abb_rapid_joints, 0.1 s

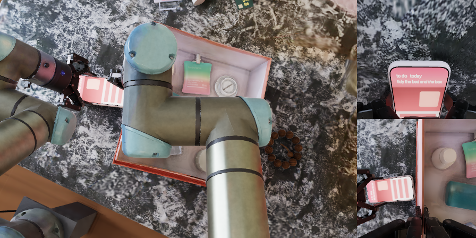R joints 114 -78 101 -116 -79 -166, 440 146 183, -4 19 -98, 18 -96 -19, 4. L joints 94 -77 137 -157 -115 74, 416 294 26, 14 -41 -90, 95 31 0, 78. Camera 305 -24 959, 15 7 -99, 42 -91 0
T_ROB_R: MoveAbsJ [113.5,-77.9,100.6,-115.7,-78.7,-166.2], vmax, fine, tool0;
T_ROB_R: g_MoveTo 4.4;
T_ROB_L: MoveAbsJ [93.6,-77.2,136.7,-156.7,-115.4,74.4], vmax, fine, tool0;
T_ROB_L: g_MoveTo 78.3;

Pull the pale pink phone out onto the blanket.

T_ROB_R: g_MoveTo 0.0;
T_ROB_L: MoveAbsJ [95.8,-77.0,136.1,-155.1,-115.6,76.8], vmax, fine, tool0;
T_ROB_L: g_MoveTo 38.0;
